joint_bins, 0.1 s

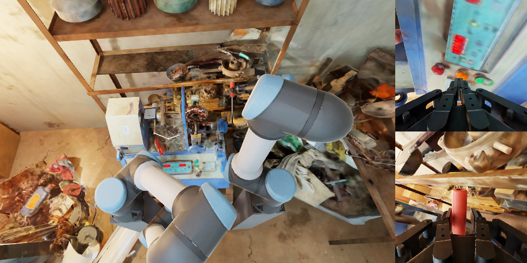R joints -209 -85 136 -142 -38 -41, 498 -208 145, 39 68 -62, 37 -73 -57, 30. L joints -314 -39 151 -130 -77 -91, 148 189 -91, 80 51 -30, -20 -24 -95, 1. Camera -200 -5 1027, 48 -1 -88, -6 -100 -1

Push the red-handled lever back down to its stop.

128 129 128 127 128 128 90 127 129 128 127 127 128 0
